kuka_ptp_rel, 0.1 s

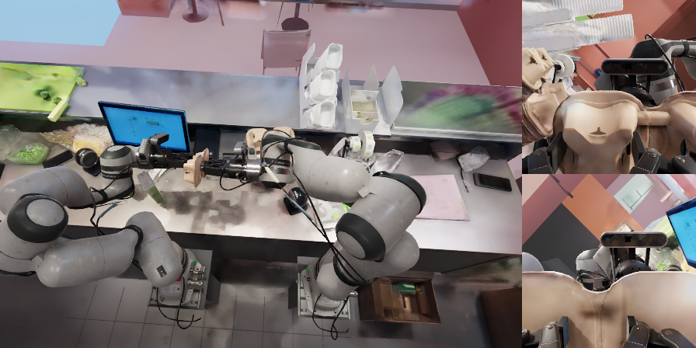R joints 57 -8 -13 -148 127 118 -105, 300 212 387, 2 100 2, 70 0 -71, 53. L joints -52 -37 84 -152 -45 99 88, 341 221 349, 1 -100 0, -71 -1 70, 68. Camera -180 -33 1250, 47 2 -88, 6 -100 2

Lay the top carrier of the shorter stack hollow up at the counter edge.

R: PTP_REL {A1 -0.47, A2 -1.13, A3 -0.44, A4 -1.03, A5 -1.13, A6 0.06, A7 0.21}
R: GRIP(52.9)
L: PTP_REL {A1 0.08, A2 0.02, A3 0.53, A4 0.53, A5 0.52, A6 -0.63, A7 -0.18}
L: GRIP(81.8)
